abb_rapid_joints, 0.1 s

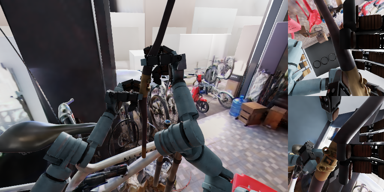R joints 150 -113 42 91 -63 -77 -57, 473 -136 1619, 32 95 -1, -95 32 0, 81, tips -74 -61 116, -96 -155 118, -71 -166 115, -14 -81 61, 5 -92 53. L joints -132 -109 -58 76 36 -12 64, 476 -127 1488, -42 -90 -11, 90 -43 4, 32, tips -73 81 102, -78 128 113, -50 129 109, -12 82 60, 8 92 53. Torso joints 371. Base. Head -15 25. Camera 43 -13 1697, 87 -23 -44, -26 -96 -1
T_ROB_R: MoveAbsJ [149.7,-112.8,41.6,90.6,-62.5,-77.4,-56.6], vmax, fine, tool0;
T_ROB_R: g_MoveTo 80.9;
T_ROB_R: Set_thumb [-74.4,-61.5,116.2];
T_ROB_R: Set_index [-95.7,-155.1,118.3];
T_ROB_R: Set_middle [-71.5,-166.1,115.3];
T_ROB_R: Set_ring [-14.1,-81.3,60.8];
T_ROB_R: Set_little [5.4,-92.0,53.2];
T_ROB_L: MoveAbsJ [-132.1,-109.2,-57.7,76.4,35.6,-11.9,63.7], vmax, fine, tool0;
T_ROB_L: g_MoveTo 31.9;
T_ROB_L: Set_thumb [-72.6,80.7,102.0];
T_ROB_L: Set_index [-77.6,128.5,113.0];
T_ROB_L: Set_middle [-50.4,128.5,108.6];
T_ROB_L: Set_ring [-12.0,81.8,60.0];
T_ROB_L: Set_little [8.2,91.7,52.6];
Set_torso [371.2];
Set_base [0.0,0.0,0.0];
Set_head [-15.1,25.1];

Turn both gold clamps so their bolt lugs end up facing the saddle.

T_ROB_R: g_MoveTo 125.2;
T_ROB_R: Set_thumb [-76.1,-52.1,120.7];
T_ROB_R: Set_index [-110.5,-181.0,109.8];
T_ROB_R: Set_middle [-85.2,-192.0,106.7];
T_ROB_R: Set_ring [-14.1,-81.6,61.5];
T_ROB_R: Set_little [5.4,-91.8,52.8];
T_ROB_L: g_MoveTo 0.0;
T_ROB_L: Set_thumb [-72.7,80.8,102.0];
T_ROB_L: Set_index [-77.5,128.4,113.0];
T_ROB_L: Set_middle [-50.3,128.4,108.6];
T_ROB_L: Set_ring [-12.0,81.8,59.9];
T_ROB_L: Set_little [8.2,91.6,52.5];
Set_head [-15.0,25.2];
